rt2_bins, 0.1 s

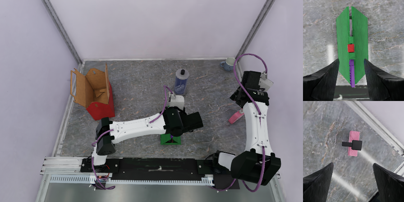R 260 -424 213, 39 -53 -75, -77 -64 4, 72. L 185 -71 190, 70 0 -71, -3 -100 -2, 44. Camera -153 -5 970, 50 4 -87, 2 -100 -4

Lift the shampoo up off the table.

0 128 128 128 128 128 128 37 128 128 128 128 128 128 128
